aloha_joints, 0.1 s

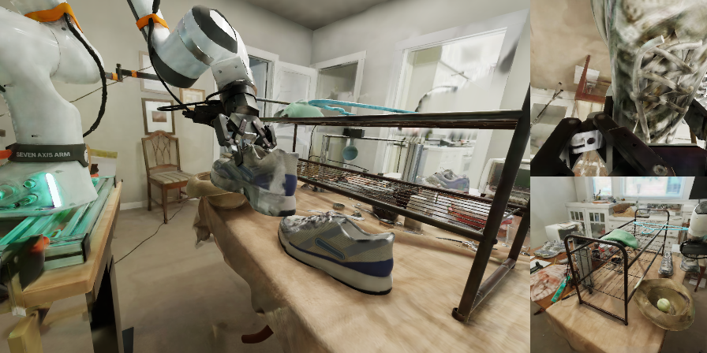R joints -40 -4 12 -150 -65 147 108, 383 -276 208, 1 -56 -83, 98 16 -9, 68. Camera 190 -673 275, 47 86 -21, 88 -47 5
[-0.697, -0.068, 0.208, -2.620, -1.142, 2.571, 1.882, 0.77]

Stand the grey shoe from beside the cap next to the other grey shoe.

[-0.740, 0.067, 0.162, -2.547, -1.354, 2.642, 2.064, 0.33]
